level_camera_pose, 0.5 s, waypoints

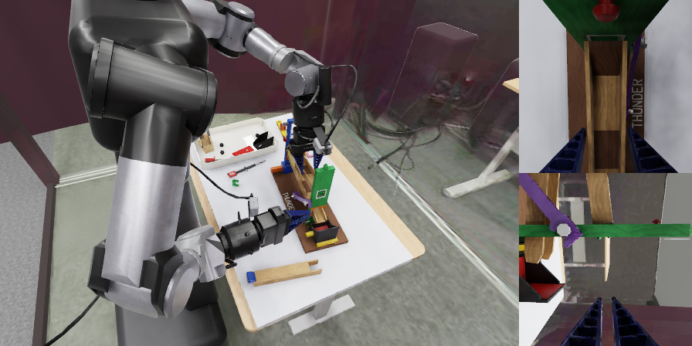R 125 662 480, 86 9 50, 7 -100 6, 12. L 151 672 652, 9 93 -34, -96 -1 -28, 42. Camera 821, 0 72 69, 100 0 0
R531666370586509550507400506012 L538668413509593466404499472042

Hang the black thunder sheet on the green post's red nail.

L535659416510594466404500473042
